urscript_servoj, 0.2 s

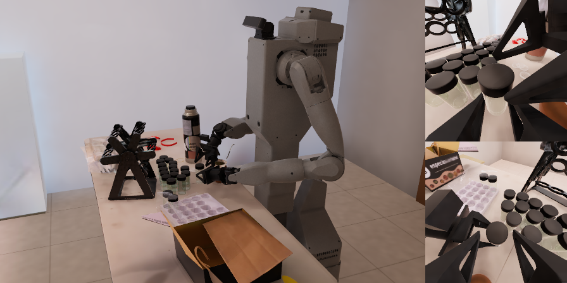R joints 27 -17 19 125 2 -36 14, 388 -48 136, 69 49 -54, 58 -81 1, 62. L joints -16 21 -24 -104 3 4 35, 397 -36 79, 43 -86 -26, -89 -45 0, 38. Camera 987 1686 914, -33 -88 -34, -93 36 0
servoj([0.4640, -0.2958, 0.3257, 2.1848, 0.0393, -0.6279, 0.2458]) # right
rq_move(78) # right
servoj([-0.2774, 0.3606, -0.4241, -1.8235, 0.0445, 0.0667, 0.6047]) # left
rq_move(148) # left

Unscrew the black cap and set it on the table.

servoj([0.4488, -0.2846, 0.3296, 2.1591, 0.0375, -0.6140, 0.2466]) # right
rq_move(86) # right
rq_move(182) # left
